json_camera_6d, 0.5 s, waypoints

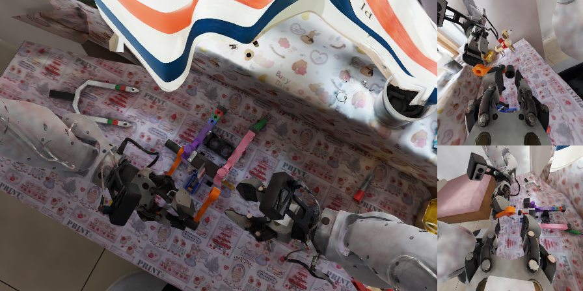R 29 97 834, -90 -27 35, 41 -78 46, 46. L -62 132 869, 84 54 -4, -50 81 31, 19. Camera 1030, 0 -23 -97
{"right": {"position": [0.029, 0.097, 0.834], "rotation": [-0.151, -0.561, -0.814, 0.414, -0.784, 0.463], "gripper": 0.046}, "left": {"position": [-0.062, 0.132, 0.869], "rotation": [-0.204, 0.239, -0.949, -0.501, 0.808, 0.311], "gripper": 0.019}}

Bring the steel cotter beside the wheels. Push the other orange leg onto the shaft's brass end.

{"right": {"position": [0.003, 0.090, 0.843], "rotation": [-0.152, -0.559, -0.815, 0.410, -0.786, 0.463], "gripper": 0.046}, "left": {"position": [-0.062, 0.132, 0.869], "rotation": [-0.203, 0.239, -0.950, -0.501, 0.808, 0.310], "gripper": 0.000}}
